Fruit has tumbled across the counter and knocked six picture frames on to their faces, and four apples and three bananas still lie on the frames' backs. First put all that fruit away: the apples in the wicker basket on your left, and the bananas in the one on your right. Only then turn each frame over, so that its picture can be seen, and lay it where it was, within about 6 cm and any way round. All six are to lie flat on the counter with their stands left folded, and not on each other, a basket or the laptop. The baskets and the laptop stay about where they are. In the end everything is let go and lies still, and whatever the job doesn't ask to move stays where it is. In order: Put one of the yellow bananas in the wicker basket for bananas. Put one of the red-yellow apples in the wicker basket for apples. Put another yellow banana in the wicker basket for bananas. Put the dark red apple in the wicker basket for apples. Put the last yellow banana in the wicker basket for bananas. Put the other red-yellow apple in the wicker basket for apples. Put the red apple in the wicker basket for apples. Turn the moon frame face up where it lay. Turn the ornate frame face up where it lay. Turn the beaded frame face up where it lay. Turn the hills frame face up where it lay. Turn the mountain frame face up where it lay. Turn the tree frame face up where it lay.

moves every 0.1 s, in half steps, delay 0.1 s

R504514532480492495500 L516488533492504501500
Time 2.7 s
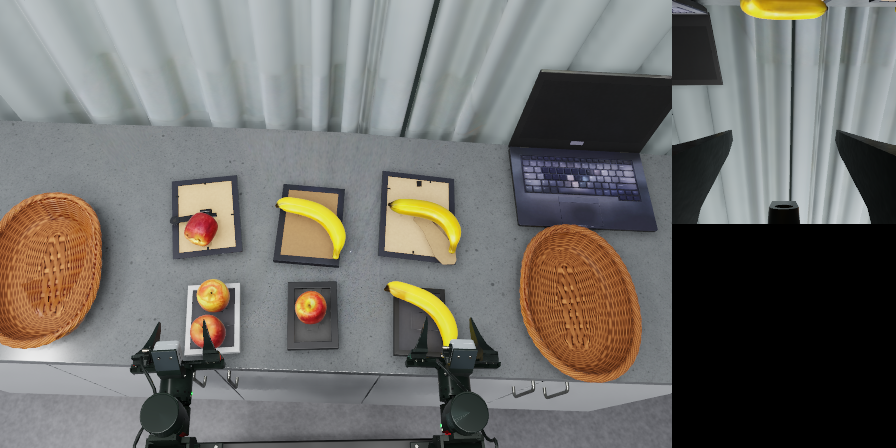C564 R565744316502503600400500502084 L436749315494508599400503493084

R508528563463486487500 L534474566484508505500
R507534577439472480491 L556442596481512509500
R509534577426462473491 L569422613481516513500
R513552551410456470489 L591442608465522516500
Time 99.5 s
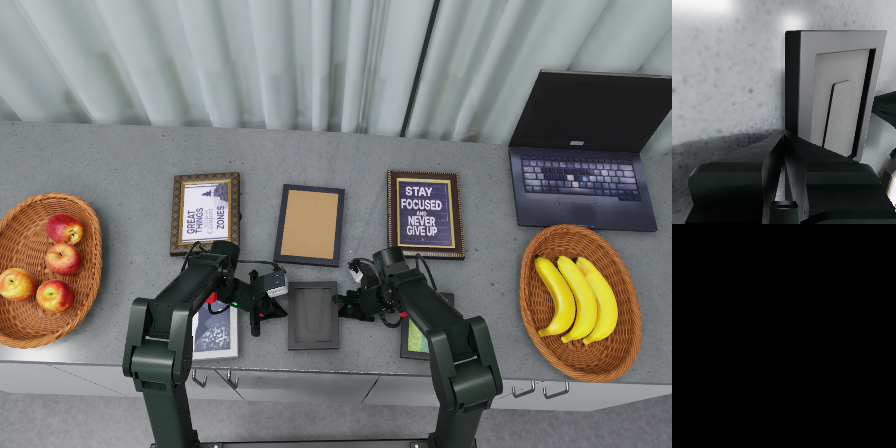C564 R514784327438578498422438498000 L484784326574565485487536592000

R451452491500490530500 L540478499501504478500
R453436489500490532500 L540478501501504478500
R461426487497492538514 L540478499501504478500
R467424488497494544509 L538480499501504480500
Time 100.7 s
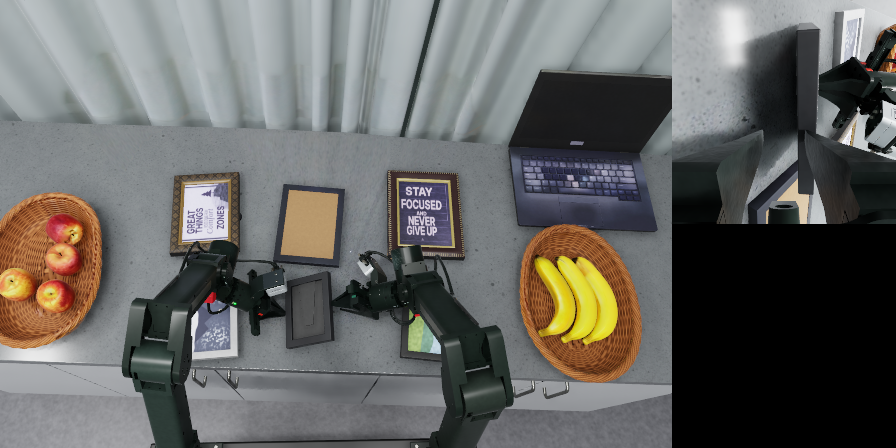C564 R510769329415553501447415502037 L483784327574566485486537592000

R437456486499494512507 L500498496
R447472488498496506500 L498500496502504500500
R476476498
R496472504 L498502498
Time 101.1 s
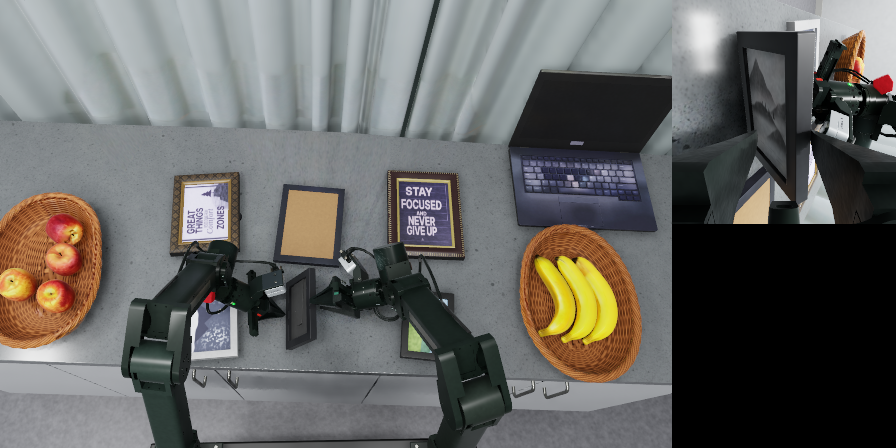C564 R499762326412548497452412500044 L483784326573566485487536592000

R492472503 L498500498
R476476502
R462494499502500464500 L500498498
R456510501505502428500 L500498498
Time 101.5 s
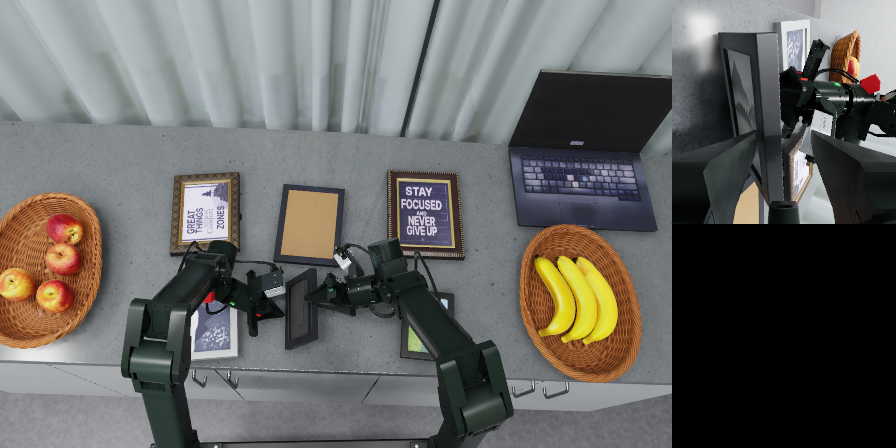C564 R496757327415553498447415499044 L483784326573566484487536592000

R468530498503502404488 L498494500
R488550495499506396488 L498492500
R514546497498506416479 L492472501
R526530496500506442485 L486454503
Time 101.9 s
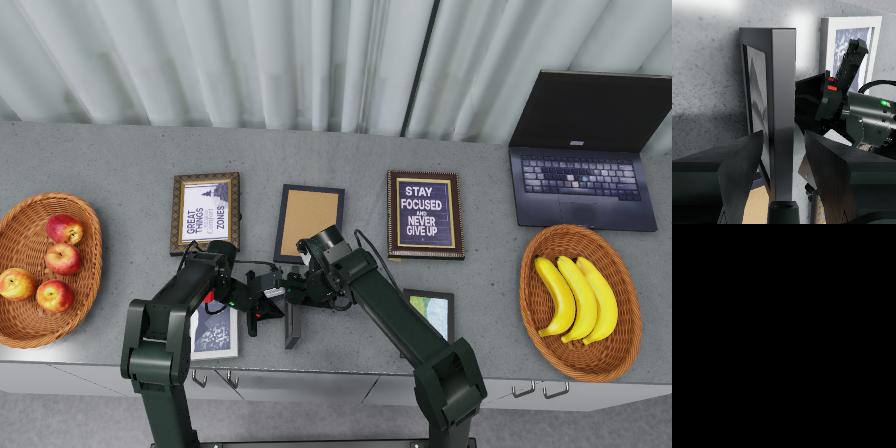C564 R488762326456590499410456495027 L482782326573566484487536592000

R526514500500506470481 L450428505
R518508505501504486488 L416416502
R508500505500502496492 L374430499
R504496502500502498493 L354452496
